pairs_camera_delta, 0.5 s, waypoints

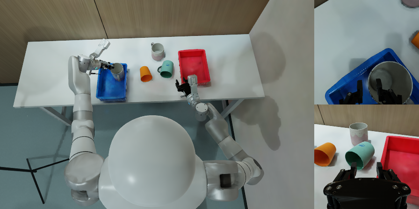R 140 -137 1179, -32 -70 64, 94 -31 13, 37. L -286 -244 1229, 33 -18 93, 86 47 -22, 23. Camera 1184, 0 -36 -93

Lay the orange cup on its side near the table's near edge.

R: position x=-99 y=-1 z=+50 rotation rx=-0.1 ry=+0.1 rz=+0.0 grip=+1 | L: position x=+13 y=+60 z=-55 rotation rx=+28.3 ry=-11.5 rz=+9.0 grip=+14
